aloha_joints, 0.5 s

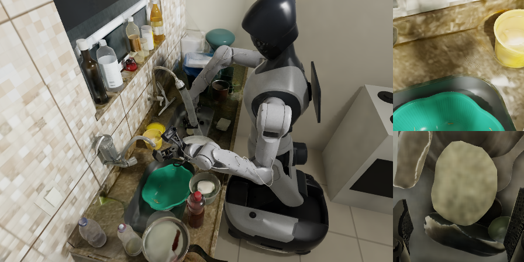R joints 9 -76 -47 -69 -25 -37 25, 443 -95 33, -3 15 -99, 97 25 0, 79. L joints 84 -83 -123 -126 51 -34 -62, 455 352 341, 93 -24 -28, -26 -96 -2, 121. Camera 136 983 1129, 17 -69 -71, -97 -25 1
[1.462, -1.457, -2.155, -2.204, 0.898, -0.590, -1.076, 1.00, 0.153, -1.332, -0.814, -1.207, -0.431, -0.649, 0.430, 0.65]

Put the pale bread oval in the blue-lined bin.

[1.462, -1.457, -2.155, -2.204, 0.898, -0.590, -1.076, 1.00, 0.121, -1.351, -0.818, -1.167, -0.446, -0.653, 0.414, 0.54]
